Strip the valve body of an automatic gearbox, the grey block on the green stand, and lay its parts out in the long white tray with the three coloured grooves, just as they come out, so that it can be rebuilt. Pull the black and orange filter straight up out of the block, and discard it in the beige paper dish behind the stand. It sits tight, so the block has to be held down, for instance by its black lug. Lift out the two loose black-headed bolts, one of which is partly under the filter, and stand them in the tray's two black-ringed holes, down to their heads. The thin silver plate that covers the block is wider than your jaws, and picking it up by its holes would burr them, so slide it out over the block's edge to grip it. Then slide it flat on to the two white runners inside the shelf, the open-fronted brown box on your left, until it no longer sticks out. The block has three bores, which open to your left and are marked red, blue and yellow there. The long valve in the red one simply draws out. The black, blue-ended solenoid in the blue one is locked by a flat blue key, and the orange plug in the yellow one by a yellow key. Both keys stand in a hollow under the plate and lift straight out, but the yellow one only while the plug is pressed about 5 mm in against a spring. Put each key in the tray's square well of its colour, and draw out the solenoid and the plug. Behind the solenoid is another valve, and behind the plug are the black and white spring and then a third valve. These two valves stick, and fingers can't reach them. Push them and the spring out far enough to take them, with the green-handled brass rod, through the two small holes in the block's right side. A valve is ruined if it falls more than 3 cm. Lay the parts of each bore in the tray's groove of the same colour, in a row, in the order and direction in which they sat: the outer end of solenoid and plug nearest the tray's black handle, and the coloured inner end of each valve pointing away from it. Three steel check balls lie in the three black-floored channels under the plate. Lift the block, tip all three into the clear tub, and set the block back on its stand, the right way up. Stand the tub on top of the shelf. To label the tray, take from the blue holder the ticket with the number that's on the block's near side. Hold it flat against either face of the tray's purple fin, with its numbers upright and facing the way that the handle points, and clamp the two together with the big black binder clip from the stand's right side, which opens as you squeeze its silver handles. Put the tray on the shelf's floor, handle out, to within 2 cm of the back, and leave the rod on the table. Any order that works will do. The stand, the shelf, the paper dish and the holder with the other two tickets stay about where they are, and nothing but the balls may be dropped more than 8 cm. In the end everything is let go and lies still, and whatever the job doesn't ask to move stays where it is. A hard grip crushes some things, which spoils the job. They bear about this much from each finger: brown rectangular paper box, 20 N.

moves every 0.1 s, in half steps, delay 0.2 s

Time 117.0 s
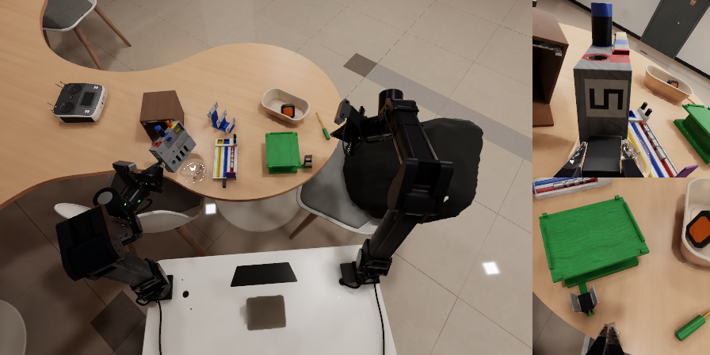C562 R546691391428564527536500593000 L413696369543507590585463462022

hold
hold
hold
hold
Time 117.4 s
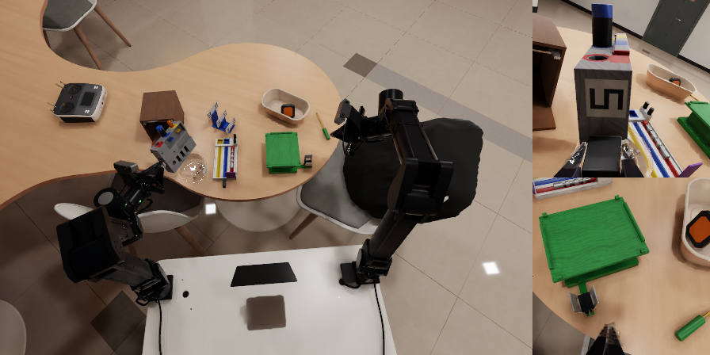C562 R546691391428564527536500593000 L413696369543507590586465462022

hold
hold
hold
L496498502497500492490
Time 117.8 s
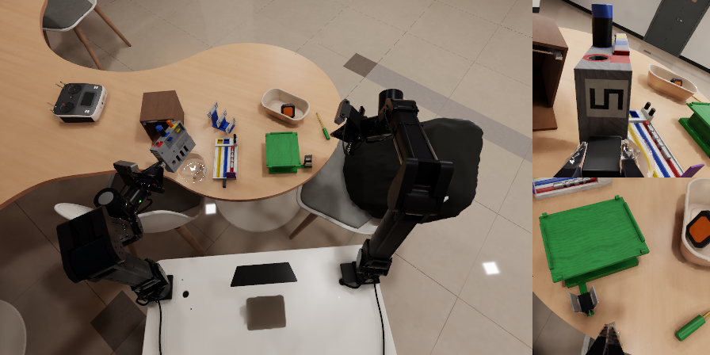C562 R546691391428564527536500593000 L413696369543507590586465462022

L494494503491498483490
L492490503488498473490
L490490503485498467490
L490490503483500464490
L492492503483500462490
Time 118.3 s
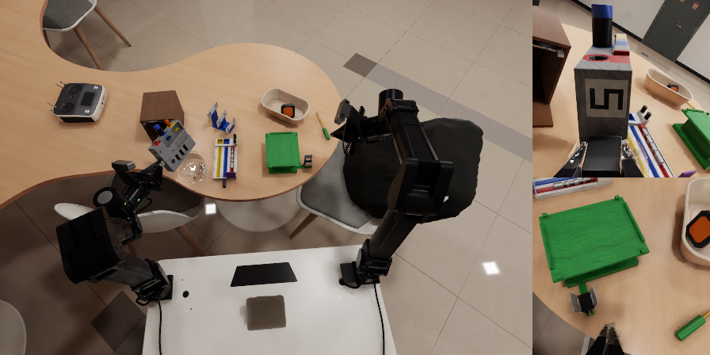C562 R546691391428564527536500593000 L412695370542507591580450467022

L492494503481500460490
L492496503481500458490
L492500503480500456490
L494500501480500456490
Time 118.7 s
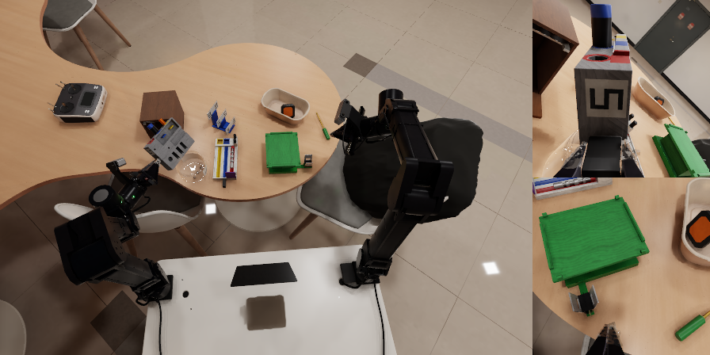C562 R546691391428564527536500593000 L410695371542507590566429475022

L520500502483496458490
L546502504485492459490
L566504504491490467490
L570498506496488478490
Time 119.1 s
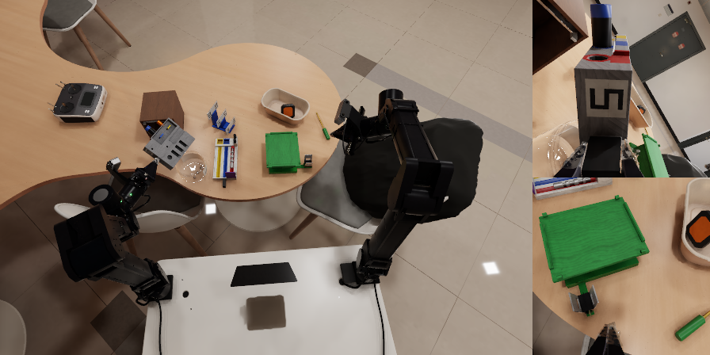C562 R546691391428564527536500593000 L413696371541507591549414485022

L558494507499488486490
L556494507501486488490
L562496507501486488490
L556496507501486488490
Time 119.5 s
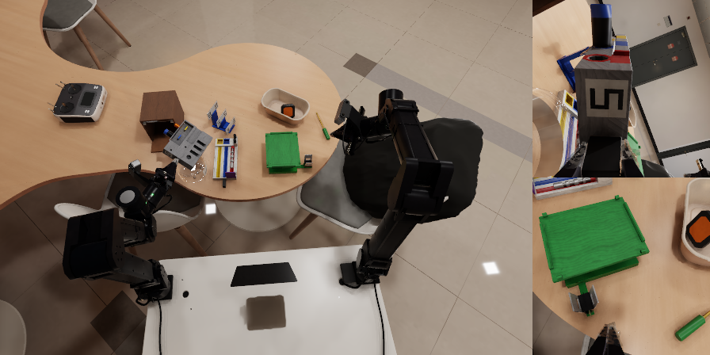C562 R546691391428564527536500593000 L429697372537507593540409491022

L556496505501486486490
L560496507503484486490
L554494507503484486490
L556490507503486486490
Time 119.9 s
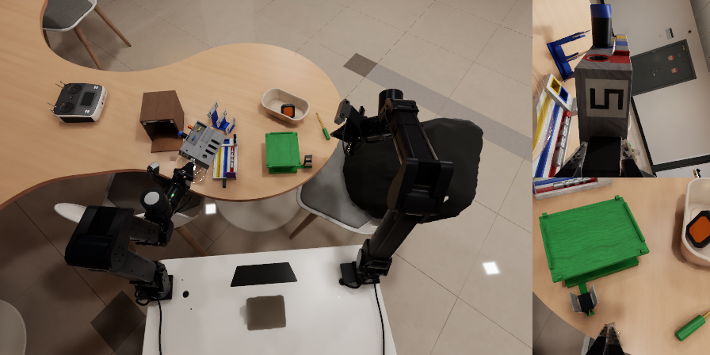C562 R546691391428564527536500593000 L442700372531507595535406495022

L559486509505484484490
L555490509503486486490
L558490507503486484490
L562492507501484484490
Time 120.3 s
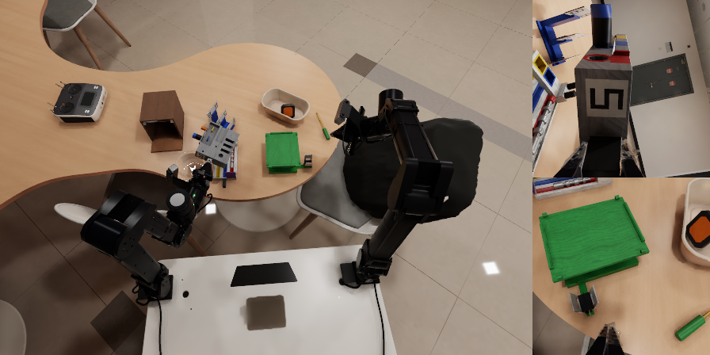C562 R546691391428564527536500593000 L453700373527506596530405497022

L556494507501486486490
L556496507501486486490
L562502507499486486490
L556500505499486486490
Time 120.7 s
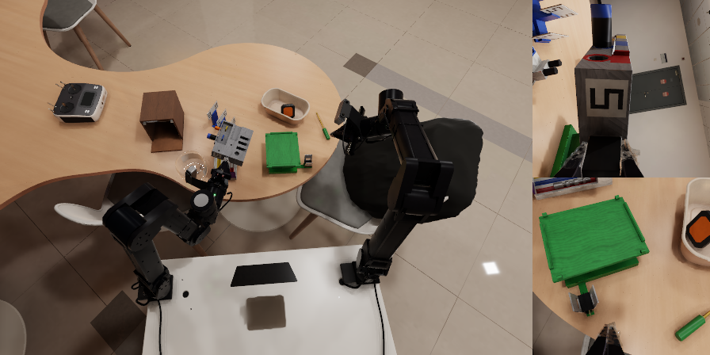C562 R546691391428564527536500593000 L466700374520504598524403499022

L560502505499488486490
L562504505497486486490
L558506505497486488490
L560506503497488490490
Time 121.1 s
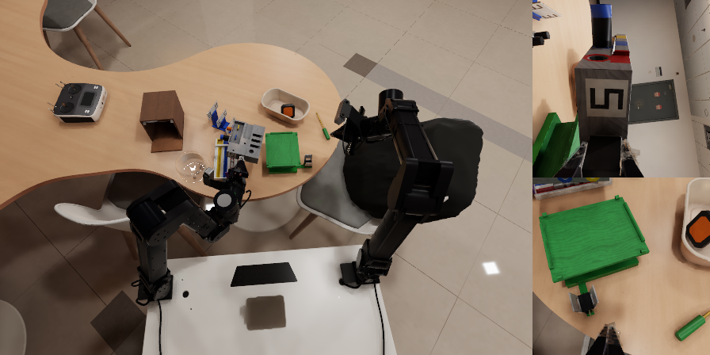C562 R546691391428564527536500593000 L479701375514502599516401500022

L562508505497486490490
L560508503497488490490
L562508503495488490490
L560508503495488490490
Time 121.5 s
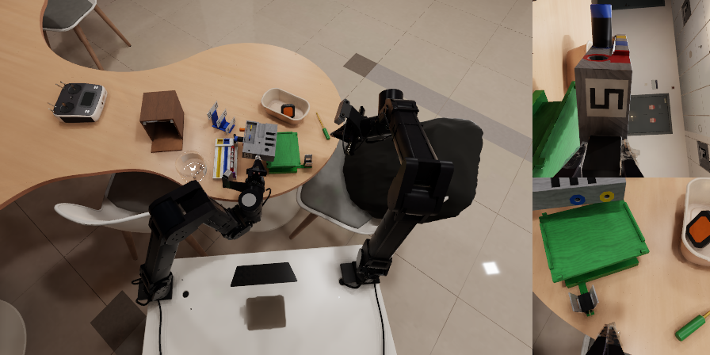C562 R546691391428564527536500593000 L492701375508502600509400501022

L556508503495490490490
L532508501496492496490
L524506502498492496490
L522504504498492496490
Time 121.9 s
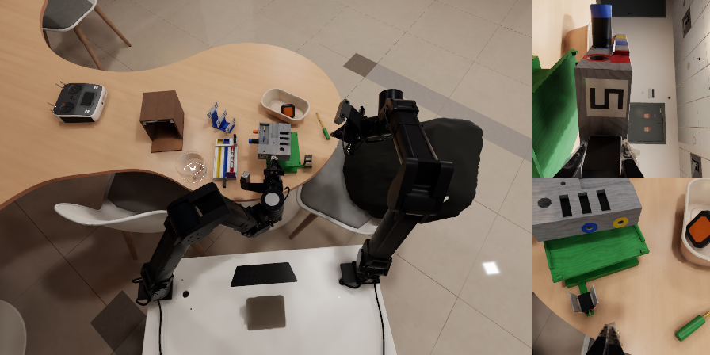C562 R546691391428564527536500593000 L503703376504504600503400504022

L526504502498494496490
L524504500496494498490
L518504502496494498490
L512504501
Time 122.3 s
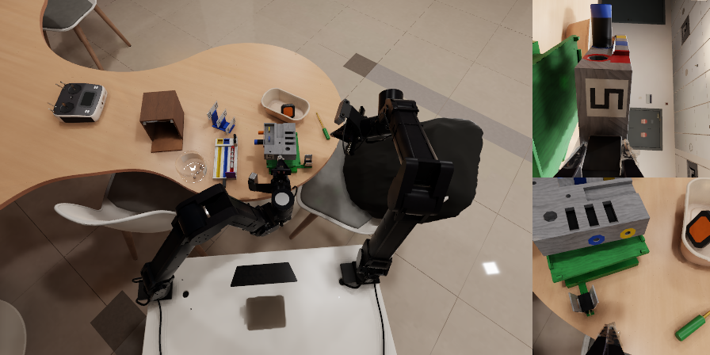C562 R546691391428564527536500593000 L508703376500504600500400504022

L506510501
L502514500
L502516502
L500510502
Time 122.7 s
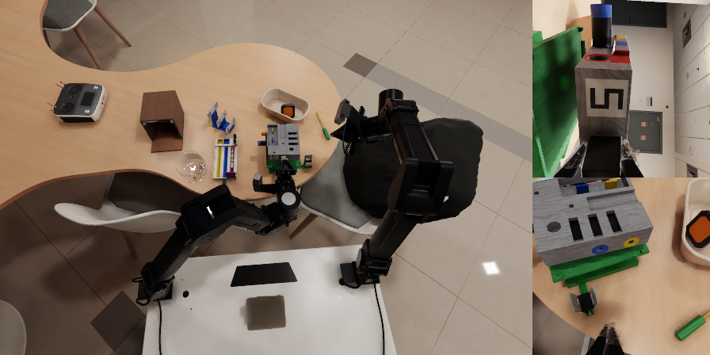C562 R546691391428564527536500593000 L510705376499505600500400505022

hold
hold
hold
hold
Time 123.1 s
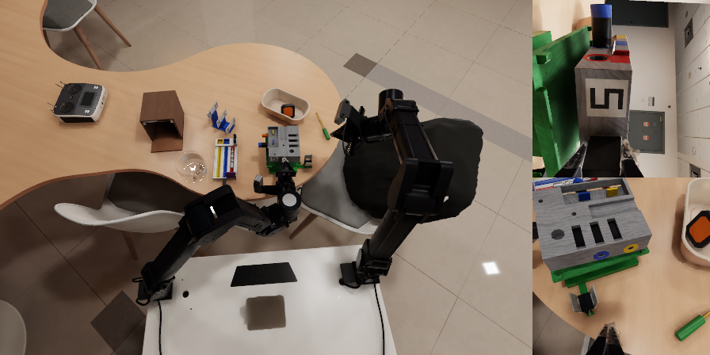C562 R546691391428564527536500593000 L510706376499505600499400505022

hold
hold
hold
hold
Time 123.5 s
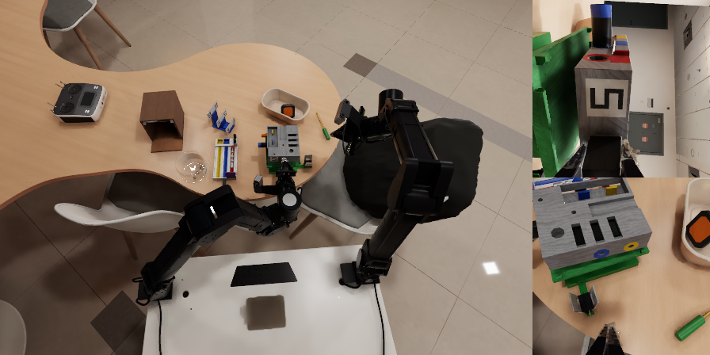C562 R546691391428564527536500593000 L510706376498505600499400505022

hold
hold
L500502500500498498490
L500506498502496498490
L500512498
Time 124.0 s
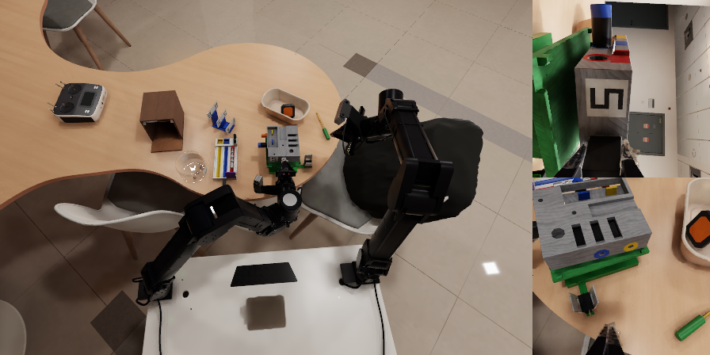C562 R546691391428564527536500593000 L510706376497505600499400505022

L500516498500496500490
L500514500
L500512500
L502514498
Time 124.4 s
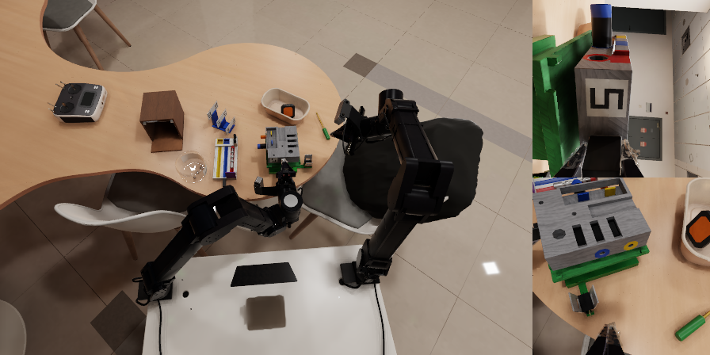C562 R546691391428564527536500593000 L510708376495504600498400504022

L502514498
L500508498
L500506500
L500506500
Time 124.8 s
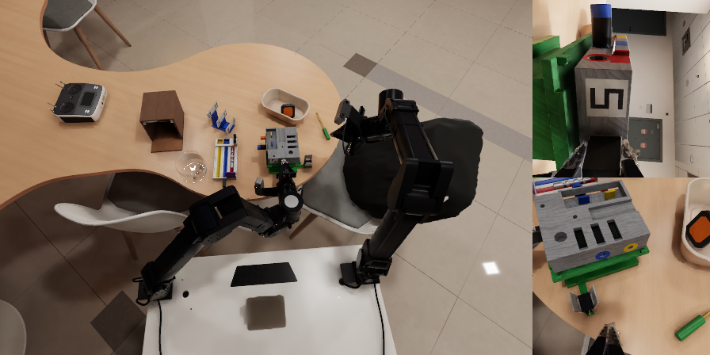C562 R546691391428564527536500593000 L510709376495504600498400504022

L500506500
L500504500
L500504500
hold
hold
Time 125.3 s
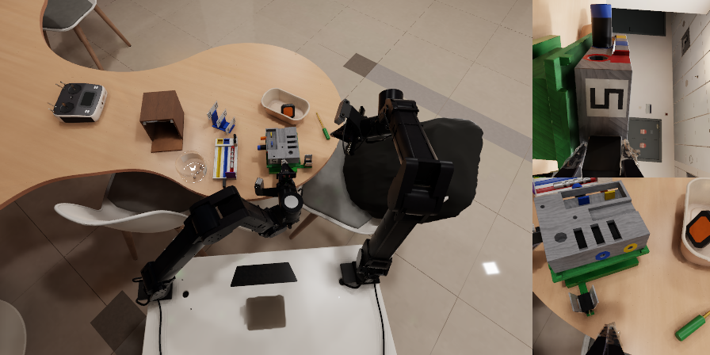C562 R546691391428564527536500593000 L510709376495504600497400504022

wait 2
L500504500
L500504500500502502514
L500504500
L500504500500502502511
L502506498
L502506498
L500506500
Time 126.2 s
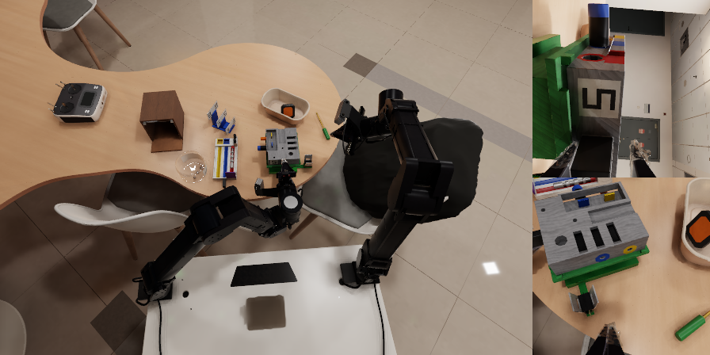C562 R546691391428564527536500593000 L510709376495504600497400504034

L500504500
hold
hold
hold
